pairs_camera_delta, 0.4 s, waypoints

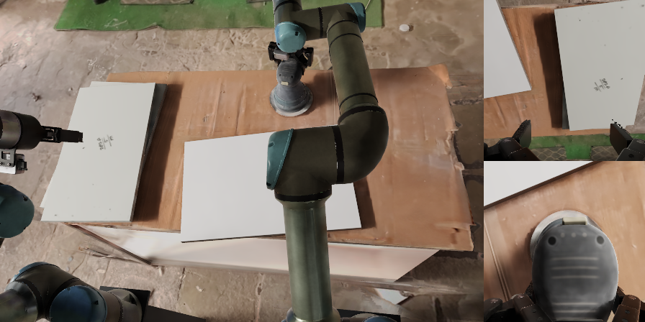R 166 -307 1196, 16 46 87, -93 -24 30, 75. L -434 -62 878, 20 0 98, -98 -9 20, 87. Camera 1073, -16 -45 -88

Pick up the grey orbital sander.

R: position x=+127 y=-10 z=-68 rotation rx=+0.4 ry=-0.4 rz=-0.6 grip=-40 | L: position x=+64 y=+29 z=+117 rotation rx=-2.7 ry=+6.4 rz=+29.1
